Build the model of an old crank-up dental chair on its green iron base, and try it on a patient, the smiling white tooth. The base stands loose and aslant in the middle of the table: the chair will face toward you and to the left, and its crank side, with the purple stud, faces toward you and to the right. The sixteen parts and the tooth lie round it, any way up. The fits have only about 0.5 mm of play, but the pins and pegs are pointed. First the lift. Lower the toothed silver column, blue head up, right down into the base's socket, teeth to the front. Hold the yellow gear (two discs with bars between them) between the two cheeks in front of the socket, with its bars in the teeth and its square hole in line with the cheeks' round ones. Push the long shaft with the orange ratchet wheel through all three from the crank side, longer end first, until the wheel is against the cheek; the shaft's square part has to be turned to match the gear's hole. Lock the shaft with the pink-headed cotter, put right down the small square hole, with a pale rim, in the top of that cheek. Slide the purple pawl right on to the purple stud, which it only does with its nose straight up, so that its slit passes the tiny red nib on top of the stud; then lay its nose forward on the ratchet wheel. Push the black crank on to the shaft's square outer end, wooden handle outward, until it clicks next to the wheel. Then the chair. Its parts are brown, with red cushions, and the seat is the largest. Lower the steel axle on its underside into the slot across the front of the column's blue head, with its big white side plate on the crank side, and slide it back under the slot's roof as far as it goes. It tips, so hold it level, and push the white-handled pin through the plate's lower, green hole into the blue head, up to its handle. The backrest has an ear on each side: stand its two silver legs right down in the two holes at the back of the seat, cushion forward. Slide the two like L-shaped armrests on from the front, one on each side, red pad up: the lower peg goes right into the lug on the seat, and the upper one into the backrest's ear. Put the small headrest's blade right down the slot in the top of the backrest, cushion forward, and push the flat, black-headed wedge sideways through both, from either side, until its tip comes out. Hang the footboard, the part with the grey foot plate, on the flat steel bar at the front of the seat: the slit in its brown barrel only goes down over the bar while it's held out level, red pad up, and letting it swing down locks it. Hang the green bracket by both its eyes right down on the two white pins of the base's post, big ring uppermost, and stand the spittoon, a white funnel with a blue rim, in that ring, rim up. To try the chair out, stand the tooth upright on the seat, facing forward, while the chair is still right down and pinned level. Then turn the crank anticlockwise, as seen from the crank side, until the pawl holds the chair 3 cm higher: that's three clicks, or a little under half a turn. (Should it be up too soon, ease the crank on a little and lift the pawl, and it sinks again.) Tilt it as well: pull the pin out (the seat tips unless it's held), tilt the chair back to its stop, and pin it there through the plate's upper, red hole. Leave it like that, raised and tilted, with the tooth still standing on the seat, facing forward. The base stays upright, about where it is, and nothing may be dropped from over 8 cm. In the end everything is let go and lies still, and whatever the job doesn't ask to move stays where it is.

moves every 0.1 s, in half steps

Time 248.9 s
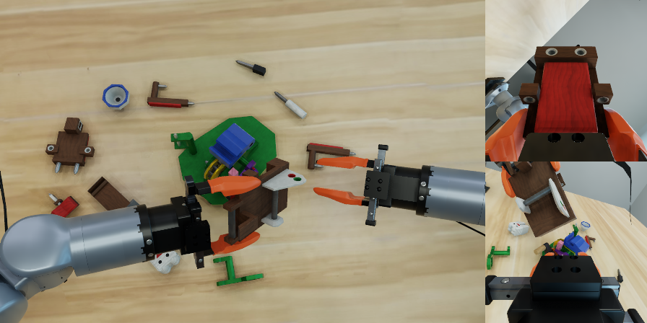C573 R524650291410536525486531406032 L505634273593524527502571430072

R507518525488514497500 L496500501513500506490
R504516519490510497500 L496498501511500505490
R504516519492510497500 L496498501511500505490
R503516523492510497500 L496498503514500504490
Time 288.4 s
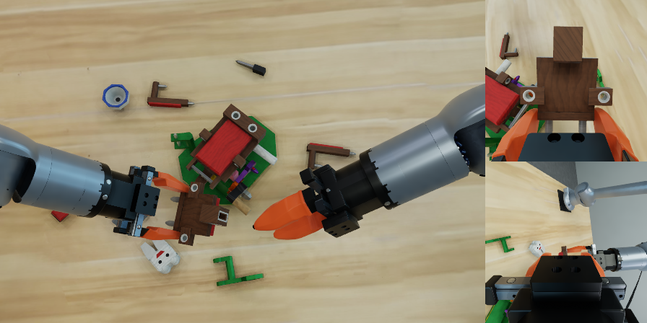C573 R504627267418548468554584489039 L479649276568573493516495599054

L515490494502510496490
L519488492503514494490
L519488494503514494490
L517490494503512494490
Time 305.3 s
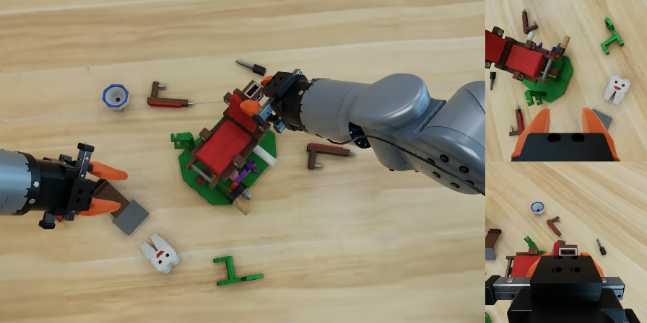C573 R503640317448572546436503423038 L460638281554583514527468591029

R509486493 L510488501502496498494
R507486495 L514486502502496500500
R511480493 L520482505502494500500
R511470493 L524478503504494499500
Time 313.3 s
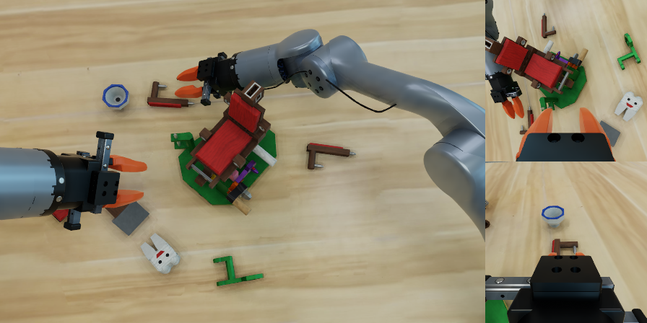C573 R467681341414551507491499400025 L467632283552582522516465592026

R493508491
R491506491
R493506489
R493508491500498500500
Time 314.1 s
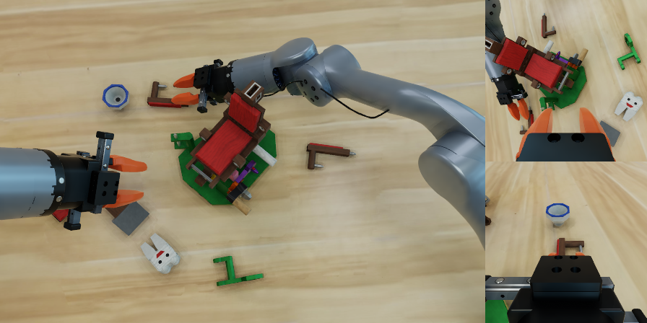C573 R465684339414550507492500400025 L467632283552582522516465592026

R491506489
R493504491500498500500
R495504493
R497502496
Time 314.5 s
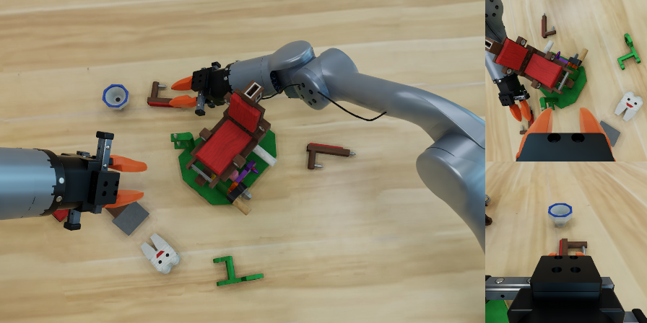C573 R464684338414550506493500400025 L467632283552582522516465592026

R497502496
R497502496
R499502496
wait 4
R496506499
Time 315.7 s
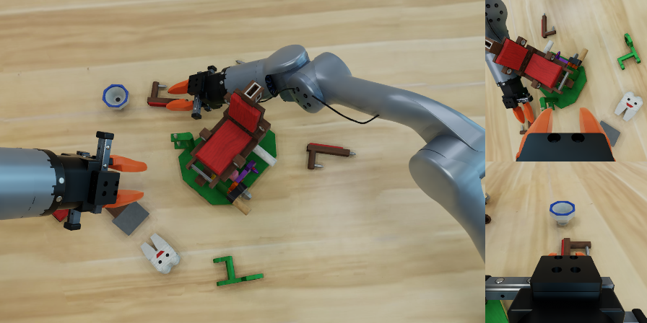C573 R462687337414550506493500400025 L467632283552582522516465592026

R496506501
R496506503
R494508501
R494508501
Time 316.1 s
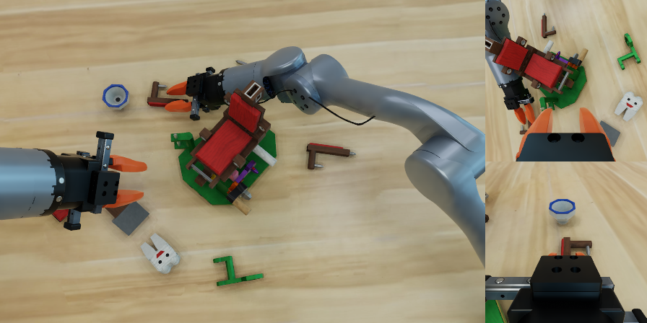C573 R461688337414550506493500400025 L467632283552582522516465592026

R494508501
R496504503
R496504503
R496506501
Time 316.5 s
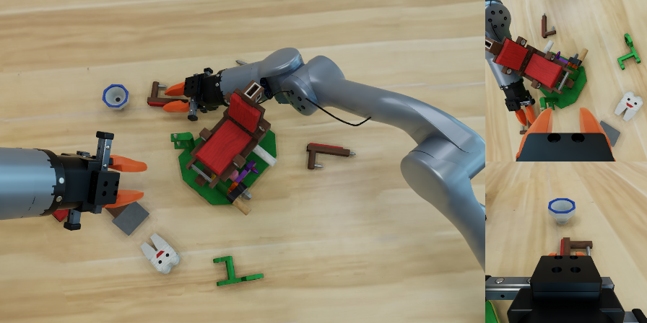C573 R460689337414550506493500400025 L467632283552582522516465592026

R494508501
R494508503
R494508501
R496506501
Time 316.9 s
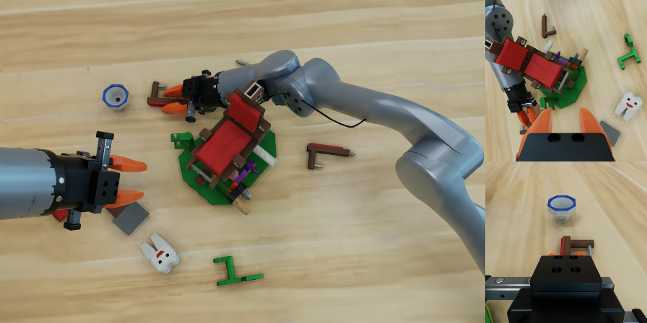C573 R459691337414550506493500400025 L467632283552582522516465592026

R498500502498500500476
R500500502498500500476
R502500502500500500487
R502500502500502500487
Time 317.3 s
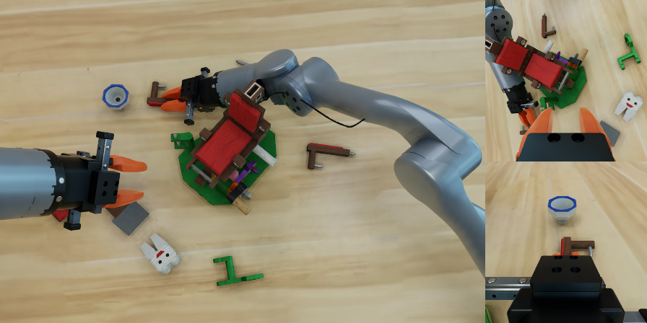C573 R459691337414550505494500400014 L467632283552582522516465592026

R502500502500502500487
hold
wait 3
R500488500
R500476500
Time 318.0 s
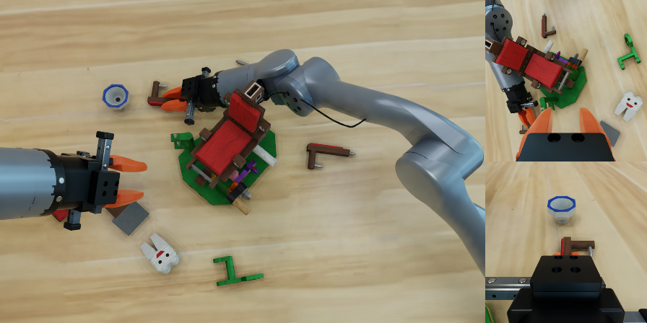C573 R459690337414551506493499400014 L467632283552582522516465592026

R500468502
R498474502
R498474504500500502490
R498470504499498504490
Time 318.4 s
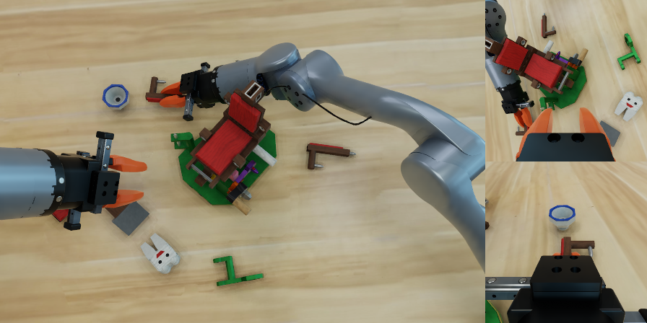C573 R459685337414550505493499400014 L467632283552582522516465592026

R498464504
R499466504
R498464504501500504490
R498464504
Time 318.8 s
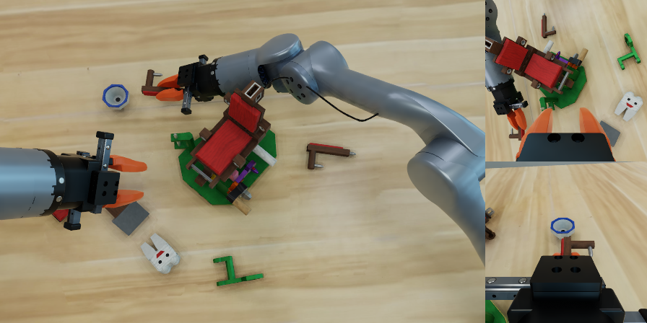C573 R459679337413549505494499400014 L467632283552582522516465592026

R499472504
R496470503499500504490
R494468503497500506490
R492466503497500508490
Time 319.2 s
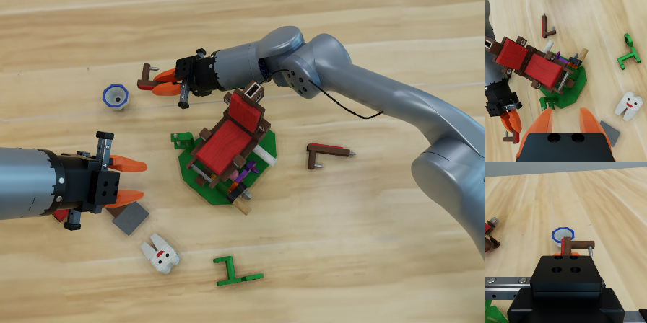C573 R458674338412547504494497400014 L467632283552582522516465592026

R492466503497500508490
R494466503497500508490
R493466505497500508490
R493466505497500506490
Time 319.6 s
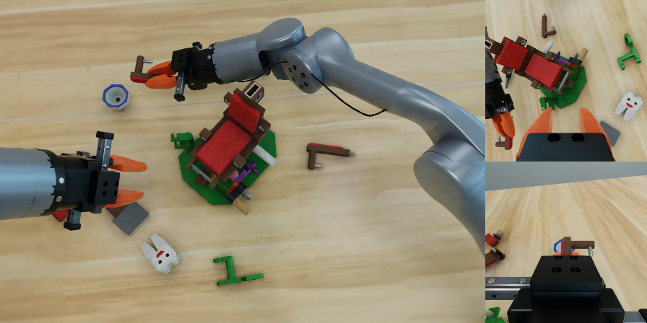C573 R456668338410543503494493400014 L467632283552582522516465592026

R492468503497500506490
R490468503495500507490
R490468501495500507490
R490472501495500507490
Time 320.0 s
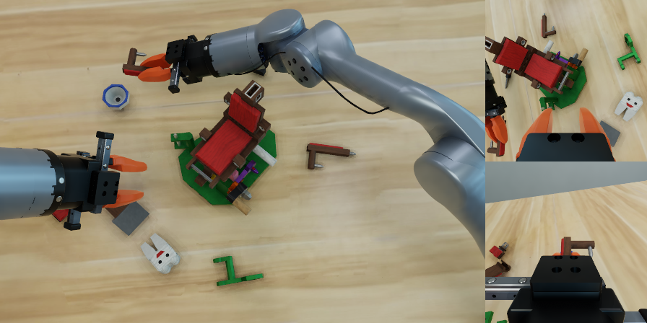C573 R454662338408539501494489401014 L467632283552582522516465592026

R488470500495498507490
R488472500495498507490
R488474500493500507490
R488474500493500505490
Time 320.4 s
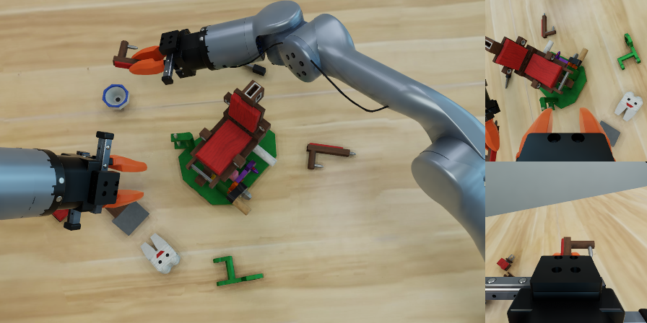C573 R452656338406534499495484401014 L467632283552582522516465592026

R488472498495500505490
R487474494495500507490
R485472490493498507490
R485472488491498505490
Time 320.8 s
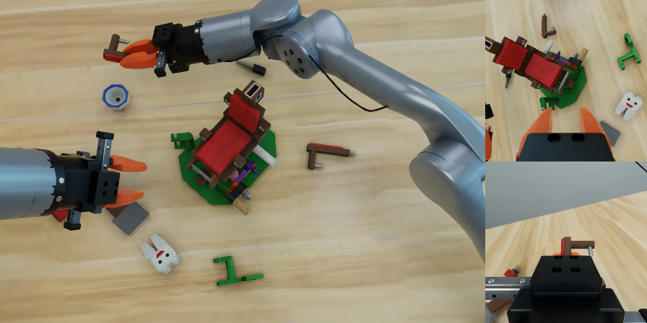C573 R450650337405530498495478403014 L467632283552582522516465592026

R485472490493500505490
R485474490493500505490
R487472488493498507490
R487470490493498507490
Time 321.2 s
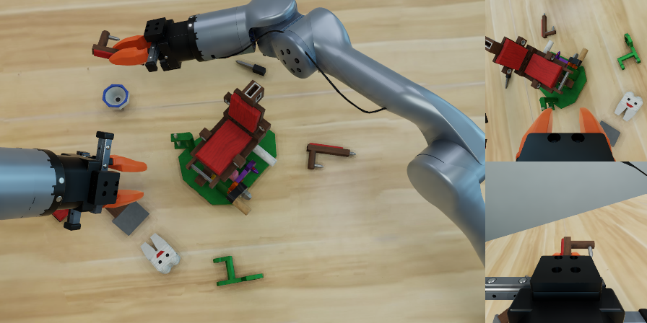C573 R448645336404526496496472404014 L467632283552582522516465592026

R489476493493500505490
R492478485492500503490
R495478477490498503490
R495474473487498504490
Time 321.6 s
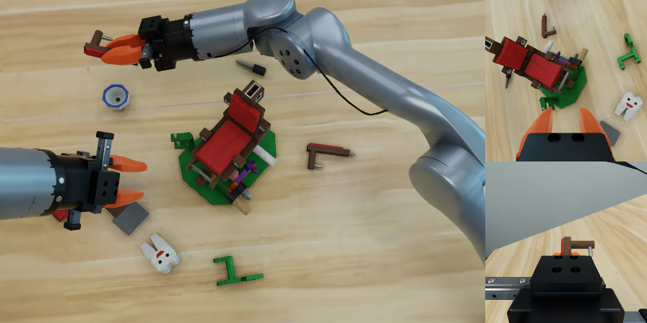C573 R446641333403524494497464407014 L467632283552582522516465592026

R497476475488500502490
R497476475488500502490
R497478479492500503490
R501488478492500501490
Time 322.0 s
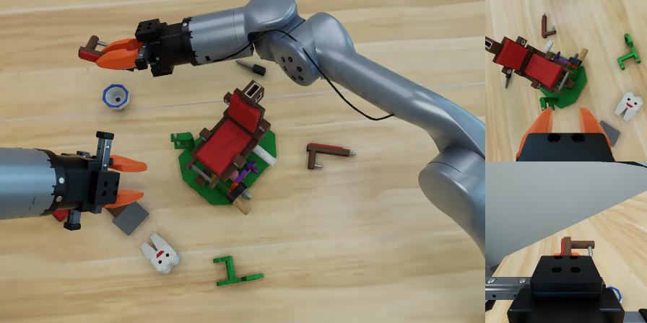C573 R446638329403522493496456410014 L467632283552582522516465592026

R506490472488500500490
R508488471486498500490
R508488471488498500490
R510488471488500500490
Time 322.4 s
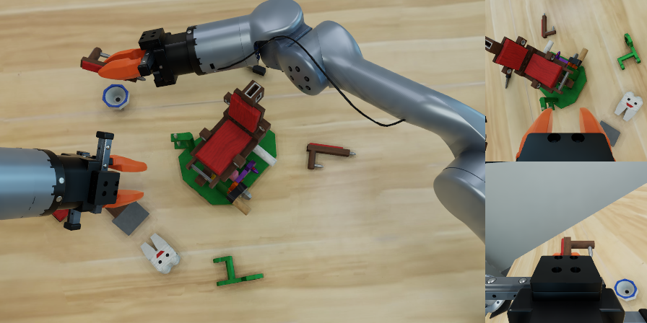C573 R448636323403521491496447415014 L467632283552582522516465592026

R507490475490500501490
R507492477492500499490
R511496473488500498490
R512496471488498498490
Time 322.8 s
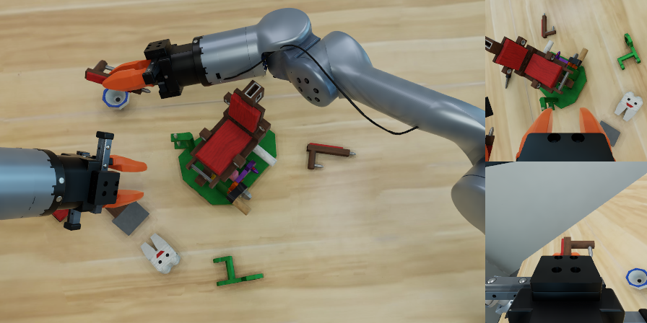C573 R451636319403522490495440420014 L467632283552582522516465592026

R514496471488498498490
R513496473488500498490
R511496473490500499490
R511496473488500498490
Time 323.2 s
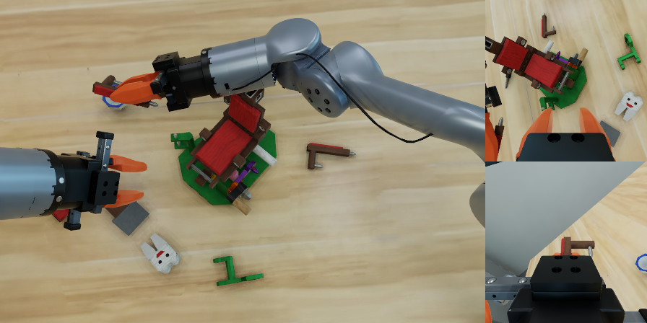C573 R454636314403522488493433426014 L467632283552582522516465592026

R514498471488498498490
R516498472488498498490
R515498474488500497490
R515496476488500497490
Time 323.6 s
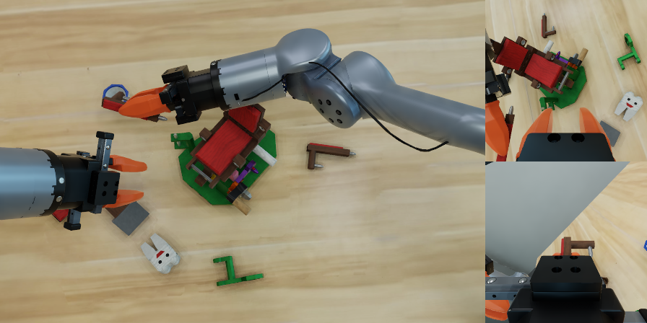C573 R457637308404524486492426433014 L467632283552582522516465592026

R513498475488500498490
R513500475488500497490
R513500473488498497490
R515498474488498497490
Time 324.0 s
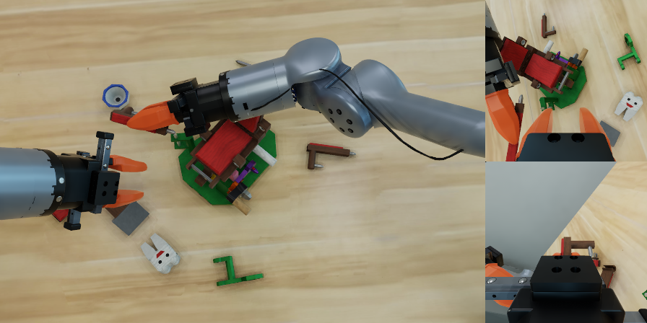C573 R461638304405525484489420441014 L467632283552582522516465592026

R515500474488500497490
R515498474486500496490
R510498481490500497490
R510498481492500497490
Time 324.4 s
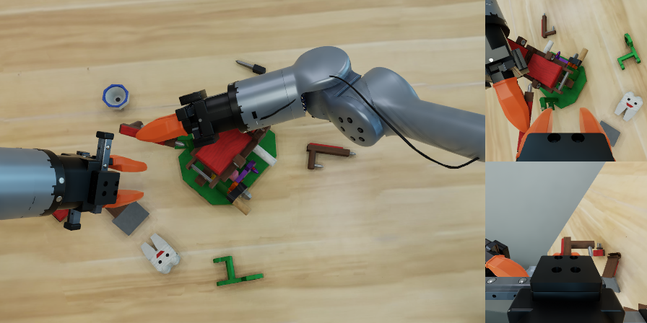C573 R464638299405526482487416448014 L467632283552582522516465592026

R513500477490498497490
R515500474489498495490
R517500476487500494490
R515498476488500497490
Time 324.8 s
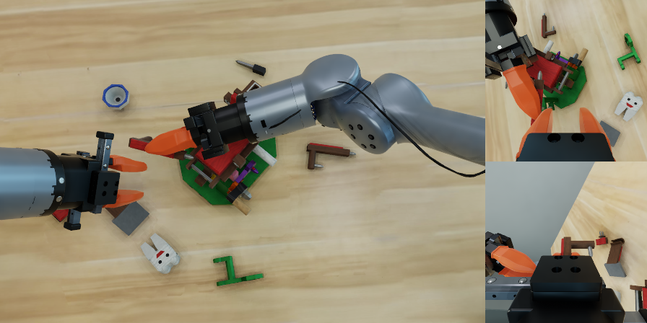C573 R467639295406528479483412456014 L467632283552582522516465592026

R513498479490500497490
R513496479493500495490
R513496477495498495490
R511496479495498495490
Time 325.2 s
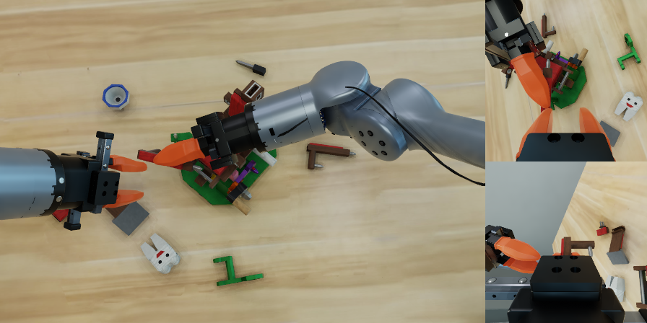C573 R470639291408531478479410461014 L467632283552582522516465592026

R510496481495500495490
R508496483
R508496485496498498490
R508496485
